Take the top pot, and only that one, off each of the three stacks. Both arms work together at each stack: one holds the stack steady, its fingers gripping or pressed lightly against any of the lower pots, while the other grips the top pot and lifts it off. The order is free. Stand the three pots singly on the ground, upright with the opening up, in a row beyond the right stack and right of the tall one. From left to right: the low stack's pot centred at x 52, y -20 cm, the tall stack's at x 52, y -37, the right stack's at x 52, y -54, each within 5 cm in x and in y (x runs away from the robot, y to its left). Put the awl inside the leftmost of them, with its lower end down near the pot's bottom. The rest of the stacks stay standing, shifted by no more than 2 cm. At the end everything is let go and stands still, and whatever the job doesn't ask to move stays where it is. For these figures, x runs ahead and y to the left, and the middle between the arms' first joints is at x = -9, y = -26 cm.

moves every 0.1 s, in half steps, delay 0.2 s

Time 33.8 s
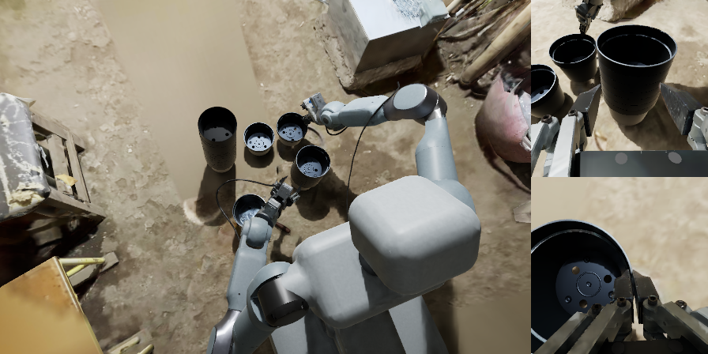C574 R546850429472588538582501557004e616712370 L534815344548549573584500445061e481765200

R502516501 L507508499
R503514499 L507508499
R501514498 L507506499
R501516498 L507506499
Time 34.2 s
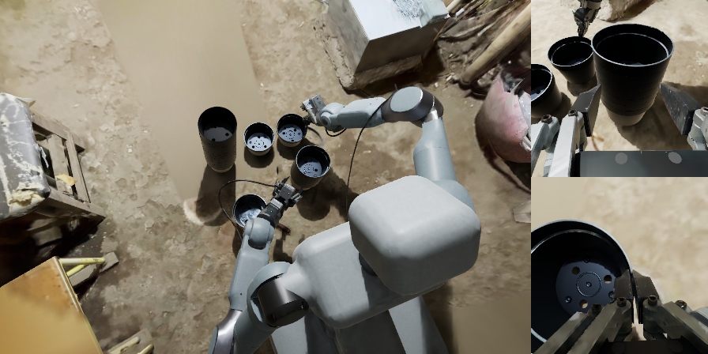C574 R547853429473588538582501557004e615715369 L535816344548549573584499445061e481765200

R501512498e506516496 L505506498
R503506499e508510497 L503506499
R504502500 L498504499
R506502501
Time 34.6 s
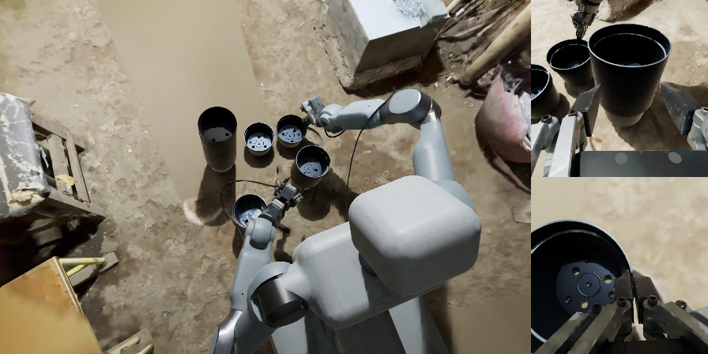C574 R546855429472588538582501557004e615717369 L536816344548549573584499445061e482766200

R506502501
R504502500
hold
hold
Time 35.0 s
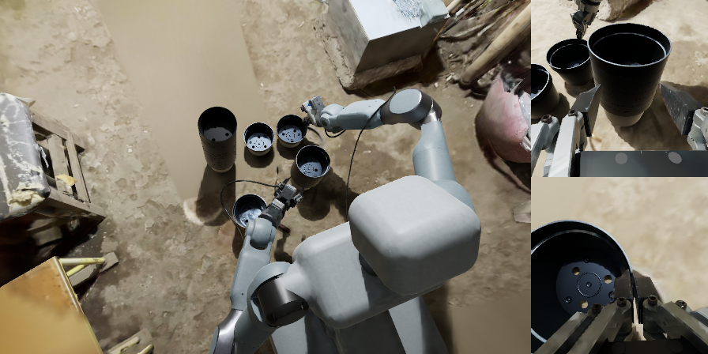C574 R546855429472588538582501557004e615717369 L536817343548549573584499445061e482766200

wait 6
R503502499500502500531
R503502499500502500531
R500500500500500500525
R497498501500500500508
R496498500
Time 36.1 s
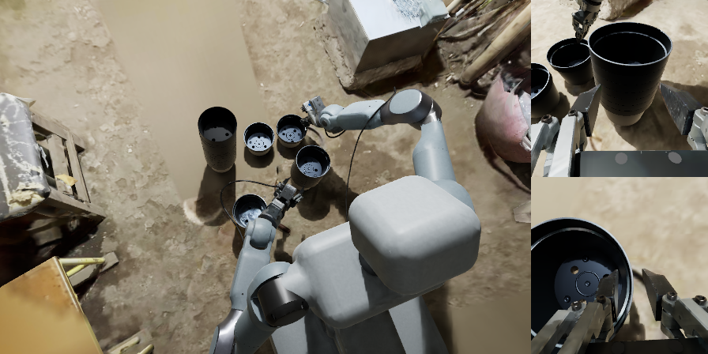C574 R547855429473588538583501556033e615717369 L536817343548549573584500445061e482766200

R497498501
R496498500
R496498500
R496474500
R496450500
R501414487
R504396469
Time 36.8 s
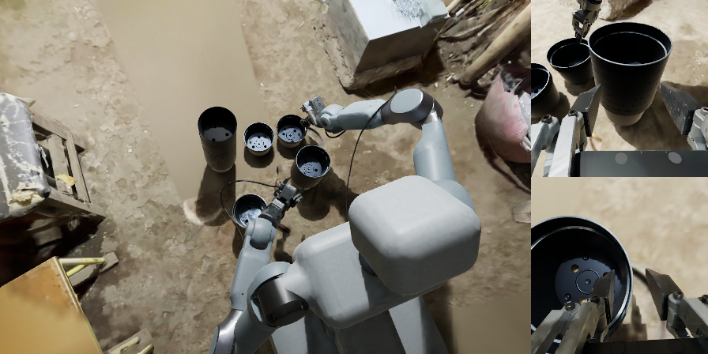C574 R548851429474589538583501556034e618713369 L536817343548549573584499445061e482766200

R509394443499496502500e586432493
R513402425499494502500e594444484
R515408415
R510406415498494504500
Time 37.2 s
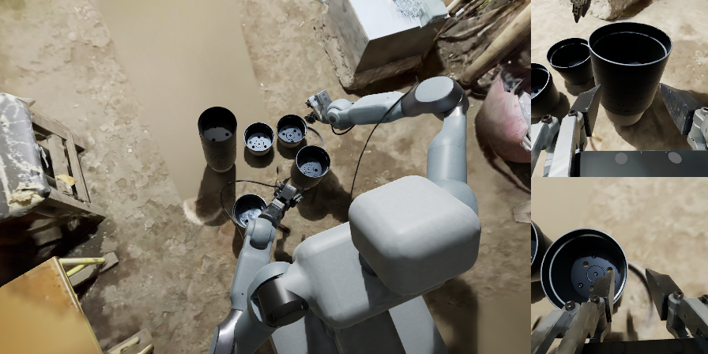C574 R553832421474589539583499556034e631700368 L536817343548549573584500445061e482766200

R516412411499494502500
R526424404
R521448407e574492464
R518466418e564508467
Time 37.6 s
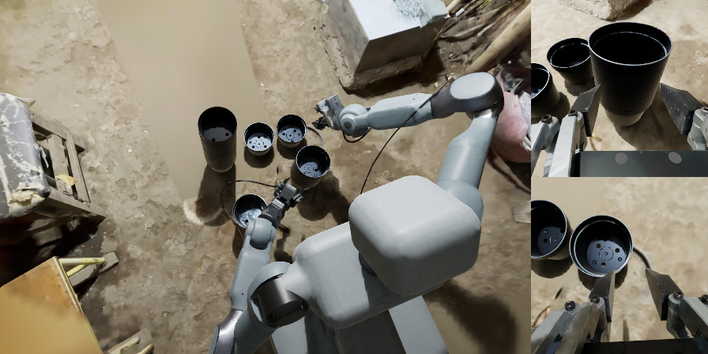C574 R558815405474589538582500557034e646692363 L536817343548549573584500445061e482766200

R518476423497496501500
R508484445
R511490450
R517494446
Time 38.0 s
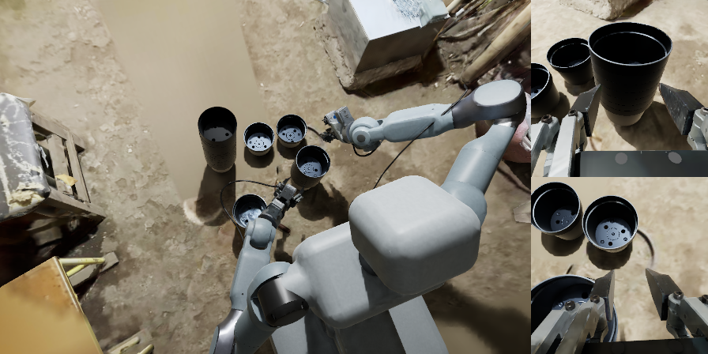C574 R562811391473589537581500558034e657692358 L536817343548549573584500445061e482766200

R519496441e534514476
R513496449e531516478
R506498466
R501498472
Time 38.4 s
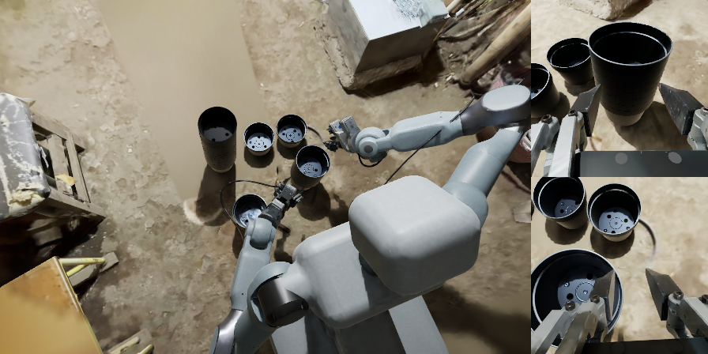C574 R566810382473589537581500558034e662693354 L536817343548549573584500445061e482766200

R504500476
R507502475500498500500
R507502479
R505502483
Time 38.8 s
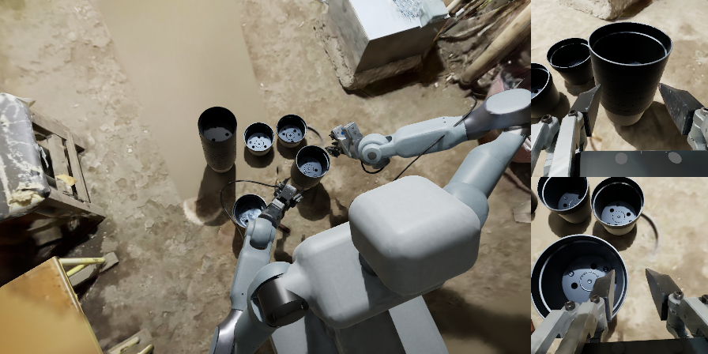C574 R567810378473589537581500559034e664694353 L536817343548549573584500445061e482766200

R503502484
R503500484
R502500486
R504502486
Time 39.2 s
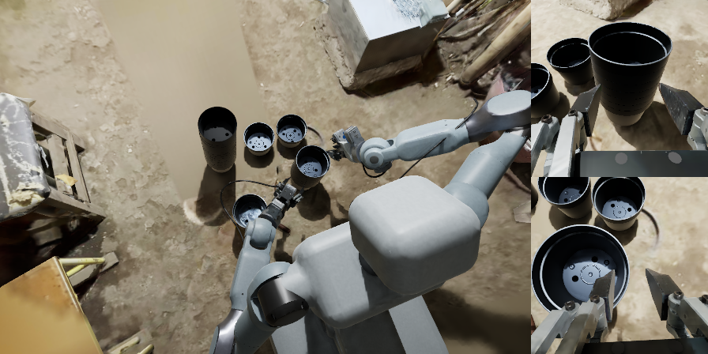C574 R568810375473589537581500559034e665694352 L536817343548549573584500445061e482766200

R501500492
R500500496
hold
Re507504494
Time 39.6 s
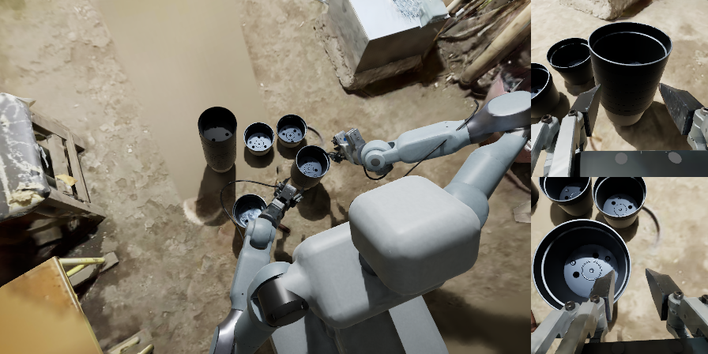C574 R569811373473589537581500559034e666695351 L536817343548549573584500445061e482766201

R496506505498494504500 L507522505
R492514509497488507500 L512544512
R493524521497486507500 L517564516
R496530524497484507500 L518568519500502500500
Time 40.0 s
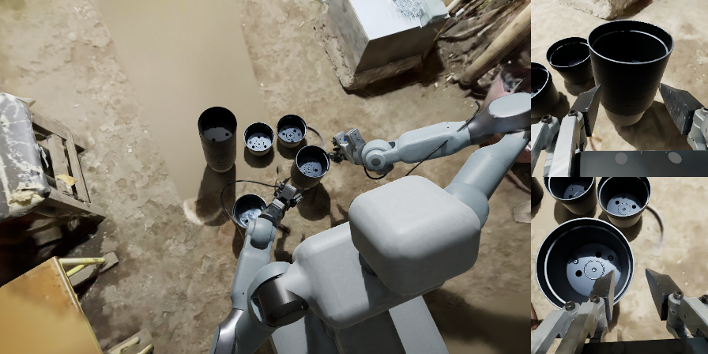C574 R567812374468588535578503563034e667695351 L537821344548549573584500445061e483767202

R495530526497486507500 L516564518
R501520518498494504500 L509540510
R497524516498492504500 L511516516
R490528513497488507500 L514504523
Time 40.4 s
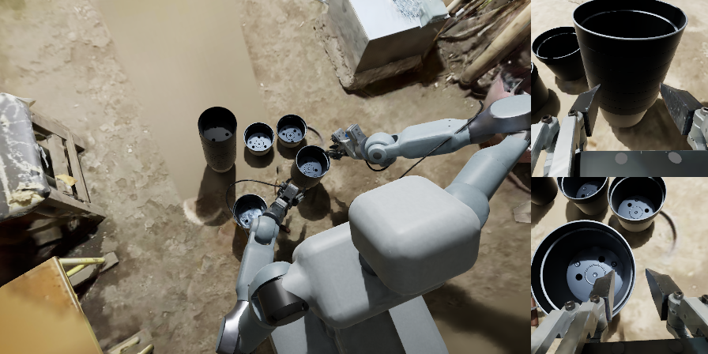C574 R566817378462587530572508569034e668696350 L540832348548550572583499445061e487771207

R495530517498490506500 L518500525
R498522514498494504500 L513502516
R497518507 L509498510
R496516505 L504496506
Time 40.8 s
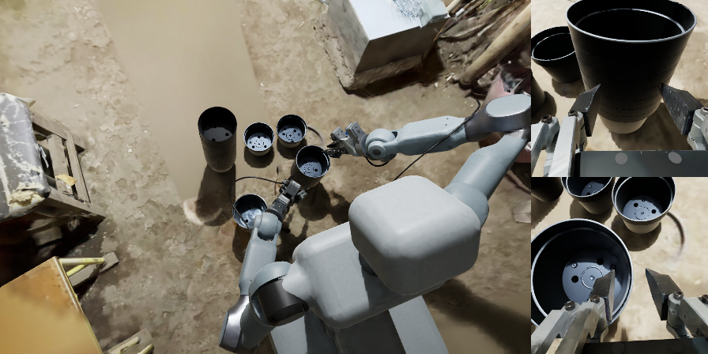C574 R564822380456586525566512574034e666697351 L543833351548549572583499445061e488773210

R493514501 L504496506
R495512502 L504494506
R495512502 L504494506
R493512501 L504494506
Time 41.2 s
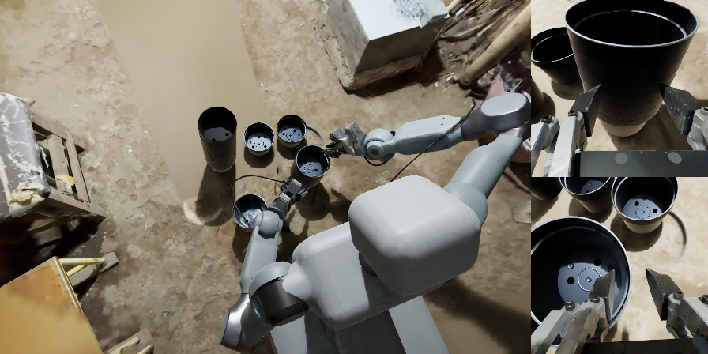C574 R564825381456586525566512574034e664698353 L543832352548550572583499445061e489774211

R493510501 L506494507
R495504502 L505494504
R497500503 L504496502
R496498500 L502496501
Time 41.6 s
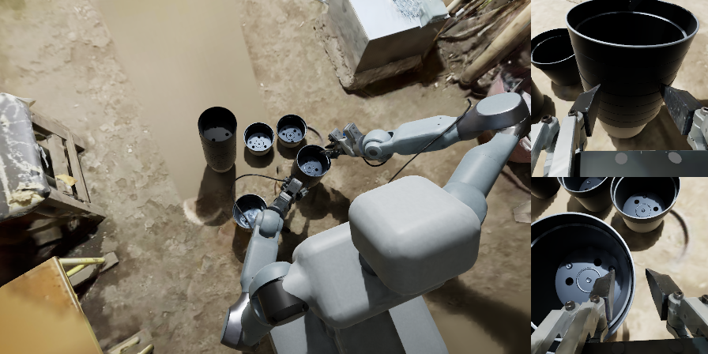C574 R563827381456586525566512574034e663699354 L544832353548550572583499445061e489774212

R496498500 L502496501
R496498500 L502496501
R496498500 L502496501
R496498500 L502496501
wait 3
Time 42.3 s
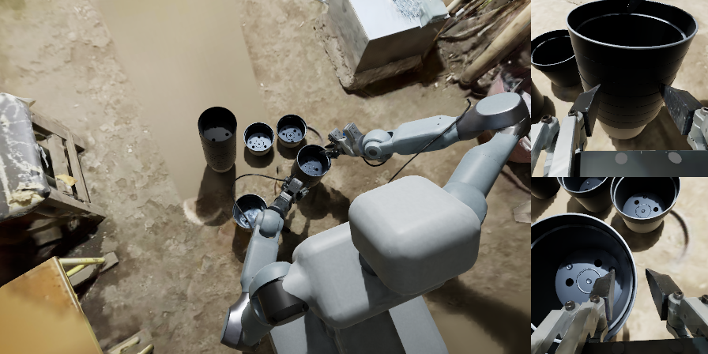C574 R563827381456586525566512574034e663699354 L544831353548549572583500445061e489774212

hold
R501500503500500500466
R503500503500500500466
R503500503501500498477
R503500503
